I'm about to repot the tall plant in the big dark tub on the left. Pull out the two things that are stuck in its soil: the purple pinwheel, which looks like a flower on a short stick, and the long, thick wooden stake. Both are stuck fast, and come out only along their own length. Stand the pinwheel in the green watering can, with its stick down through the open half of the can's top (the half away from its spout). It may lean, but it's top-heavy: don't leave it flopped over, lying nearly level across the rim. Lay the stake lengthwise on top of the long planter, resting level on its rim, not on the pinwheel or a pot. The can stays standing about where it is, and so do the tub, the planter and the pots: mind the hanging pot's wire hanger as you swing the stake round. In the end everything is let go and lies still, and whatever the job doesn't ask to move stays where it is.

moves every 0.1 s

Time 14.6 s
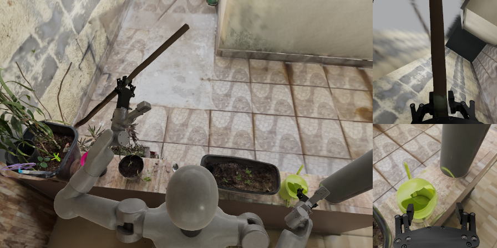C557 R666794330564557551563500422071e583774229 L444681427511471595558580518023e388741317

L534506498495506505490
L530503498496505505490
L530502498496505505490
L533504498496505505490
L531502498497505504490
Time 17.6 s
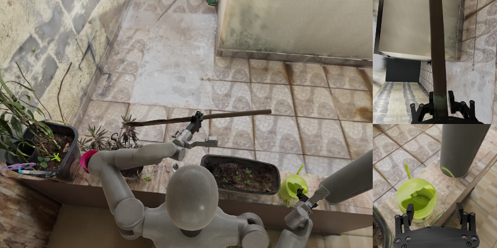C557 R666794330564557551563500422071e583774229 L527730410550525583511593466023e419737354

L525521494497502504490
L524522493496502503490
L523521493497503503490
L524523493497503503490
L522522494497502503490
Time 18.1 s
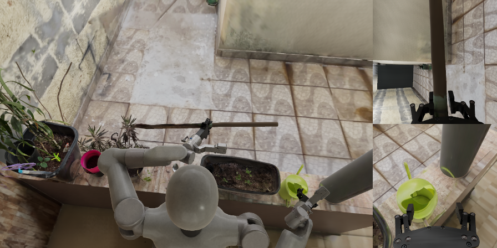C557 R666794330564557551563500422071e583774229 L539741406552532579503592460023e429740358

L520523494496502502490
L520527492495502502490
L519525492496502502490e520522500
L518526492496501502490e520524499
L519530490494502501490
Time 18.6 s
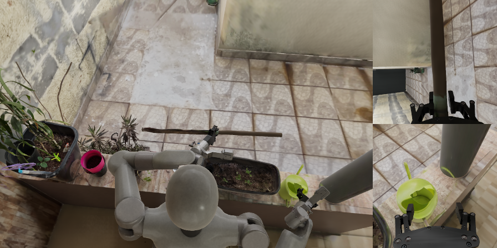C557 R666794330564557551563500422071e583774229 L548754402554540574498589454023e437748358

L516526491495502501490
L515527492496502501490
L517530491495502501490
L515528491495501501490
L514527491496501500490
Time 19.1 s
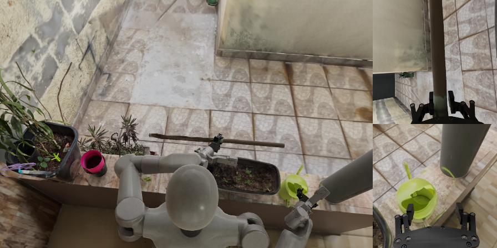C557 R666794330564557551563500422071e583774229 L555768398555547569495585447023e443756356

L515530490495502500490e512522491
L514529490495502501490
L514528490495501501490
L516529490495502501490
L515527490495502500490
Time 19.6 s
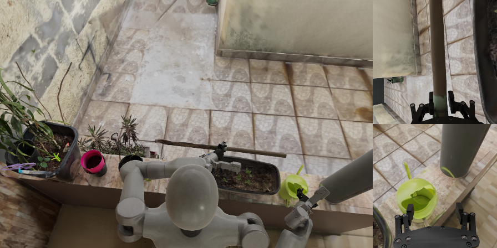C557 R666794330564557551563500422071e583774229 L562783393557553563491580440023e449764353

L514527491495501500490e512519488
L515531490495502501490
L514528490495502500490
L514527491495501500490
L516530489495502501490
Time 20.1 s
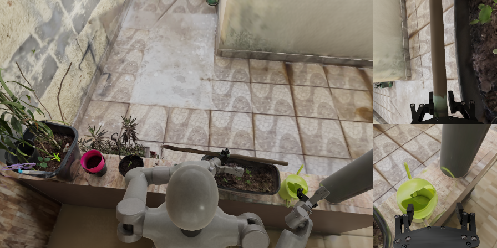C557 R666794330564557551563500422071e583774229 L569797389558559557488574434023e453771347

L515528489495502501490
L512529492496501501490
L510529494
L508528493497501500490e507515486
L505516495e504510490
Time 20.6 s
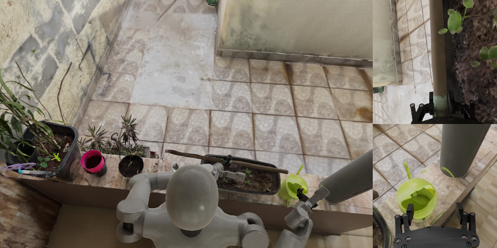C557 R666794330564557551563500422071e583774229 L573811386558563552486571431023e457777342

L502513498
L502512500
L501514499
L502511499
L502509499
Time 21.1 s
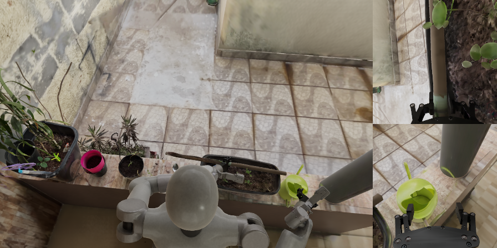C557 R666794330564557551563500422071e583774229 L573817386558563551486570430023e457780340

L502505499
L502505498
L502506498
L502507498
L502507499
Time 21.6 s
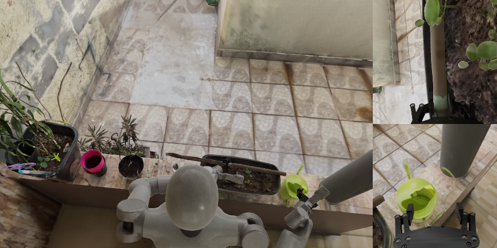C557 R666794330564557551563500422071e583774229 L574820386559562552486571430023e457781338

L501505498
L501503498
L501502498
L501501498
L501501498
L501501498
L501501499
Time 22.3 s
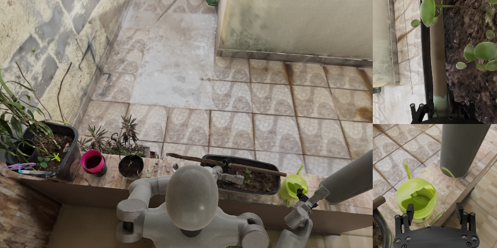C557 R666794330564557551563500422071e583774229 L574821385559563552486570430023e458781338

hold
hold
hold
L500500500500500500523
L500500500500500500523
L500500500500500500519
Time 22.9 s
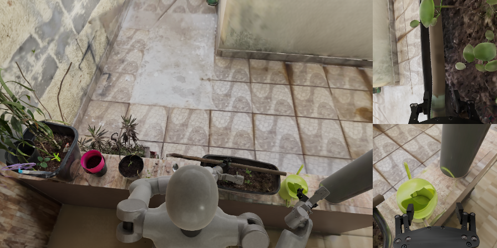C557 R666794330564557551563500422071e583774229 L574821385558563551486570430043e457781338

hold
hold
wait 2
L488480491501499499500
L476461481
L477449494504498493500
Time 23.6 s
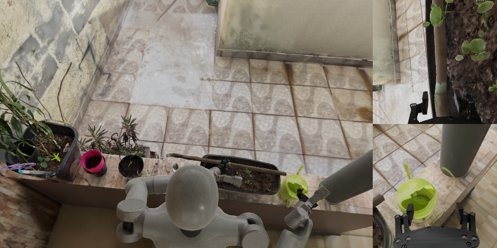C557 R666794330564557551563500422071e583774229 L568810381559560553489571431044e452780339

L482444510507496487500
L482445518508494485500
L483446520508494484500
L484447520508495484500
L484448520507495484500
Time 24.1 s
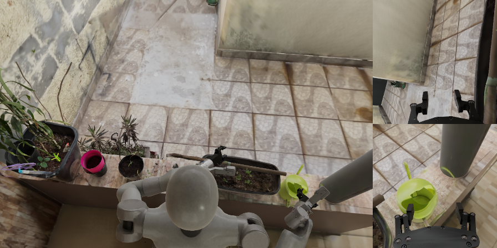C557 R666794330564557551563500422071e583774229 L561781390567533566517580442044e443782335

L485447520507494484500e497511484
L484446521508494484500e502511485
L486446519507494484500
L485446520507494484500
L483445519508494483500
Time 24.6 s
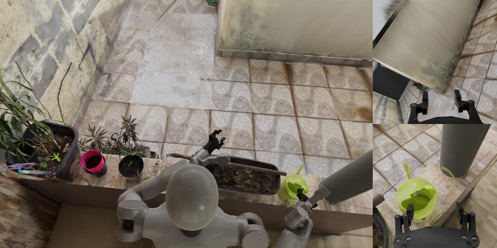C557 R666794330564557551563500422071e583774229 L553752401565503576546578457044e444786329

L478448519507493484500
L473456516505494485505
L468461514504494486505
L466472512503493489500
L468479508502494491500
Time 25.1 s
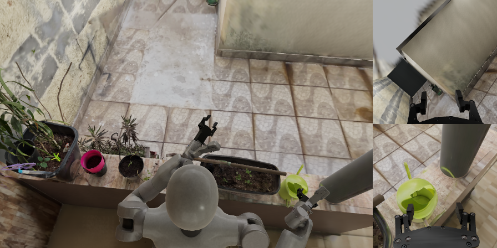C557 R666794330564557551563500422071e583774229 L538732409554482582568567470049e445789325

L472485506501495492500
L470486506500495493500
L467487506500495493500
L467487506500495493500
L468488506500495493500
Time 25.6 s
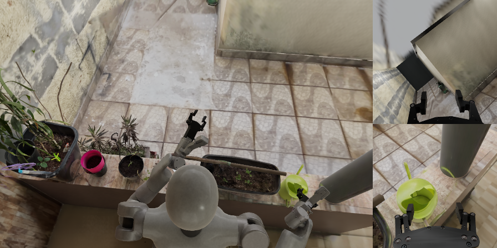C557 R666794330564557551563500422071e583774229 L523724412543476587579556476049e444791321

L467487506501494493500
L469488505501495494500
L469488505500495493500
L466486506500494493500
L469487505500495493500
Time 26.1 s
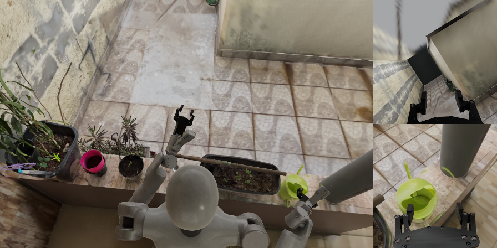C557 R666794330564557551563500422071e583774229 L507718415532471590587546484049e444792318

L469487505501495493500
L467486506501494492500
L468486505500495493500
L468487505500495493500e500499502
L467486505501494493500
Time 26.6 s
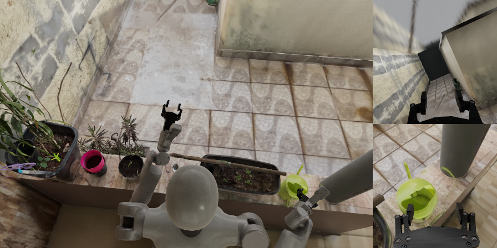C557 R666794330564557551563500422071e583774229 L490711418519467593594534493049e445793317

L469486505501495493500
L469485505501495493505
L466485505501494493505
L468485505501495493500
L468485505500495493500e499495510
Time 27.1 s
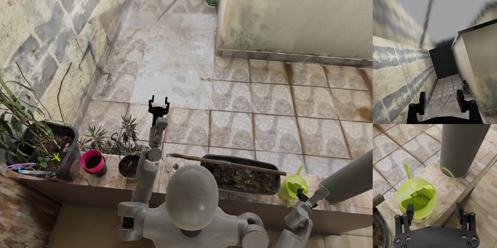C557 R666794330564557551563500422071e583774229 L474705421506465594598522502053e448792320

L467485505500494492500e498494512
L468485505501494493500
L469487505501495494500
L466486504501495493500
L467487504501494494500
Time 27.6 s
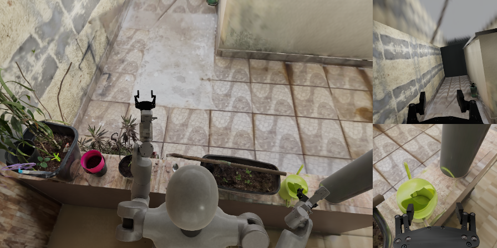C557 R666794330564557551563500422071e583774229 L458698424492465593599509512053e449789325

L467488502501494495500e495494511
L466489500500494495500e492493510
L466489499500493496500
L467491496501493497500
L465493494501493498500
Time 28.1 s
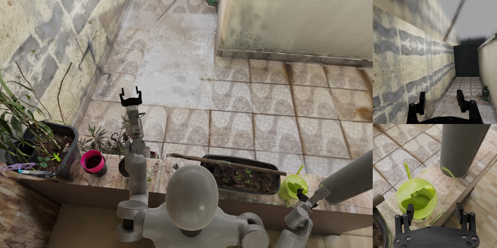C557 R666794330564557551563500422071e583774229 L441693424479466592597502523053e447787329

L466493494501493498500
L466493492501493499505
L465495490500493500505e484498499
L467496490500493500500e484498498
L467497489501492500500
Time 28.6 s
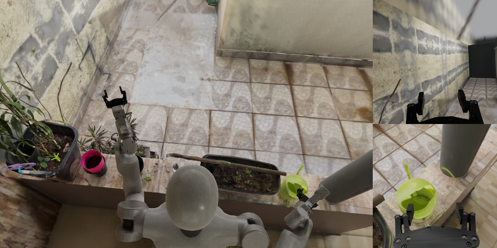C557 R666794330564557551563500422071e583774229 L424691420467466588594500535058e442786330

L466498489501492500500
L467497489500492501500
L466496489500493501500
L465497489500493501500
L467498490500492500500
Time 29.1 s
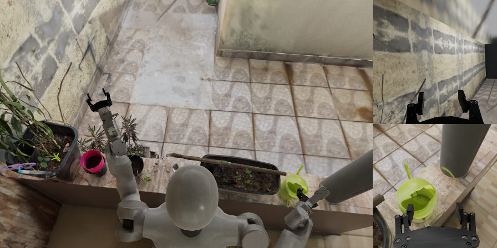C557 R666794330564557551563500422071e583774229 L407690415456465583588500547058e437785328

L467499489500492500500
L465499488500492500500
L467500489500492500500
L469505489500492499505
L467510487499492498505
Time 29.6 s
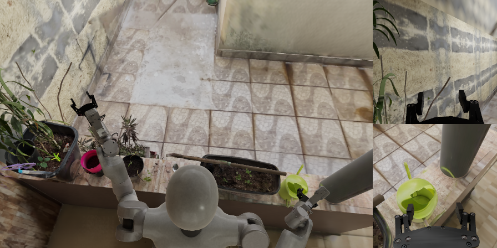C557 R666794330564557551563500422071e583774229 L390691409445466576581499558060e434785327

L469511487499493497500
L472514487498492496500
L473519487498492495500
L475520489498493495500
L476523488497493495500
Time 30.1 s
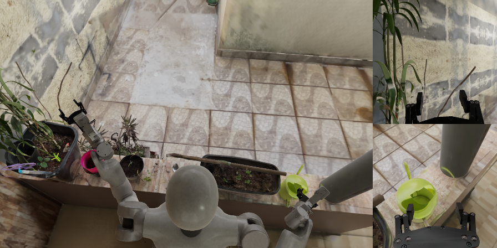C557 R666794330564557551563500422071e583774229 L376700403433473569572495569062e435787324

L477526487497493494500
L479526488497494494500
L480525488498494494500
L479527487497493494500
L480526488497494494500
